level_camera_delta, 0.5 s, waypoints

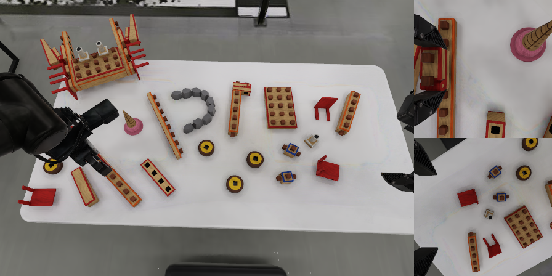R 393 486 169, 1 96 29, 51 -25 82, 103. L -317 694 211, -1 100 0, 72 0 -69, 63. Camera 740, 0 92 39, 100 0 0

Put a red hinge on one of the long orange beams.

R500500500500500500500 L499507499500500500459
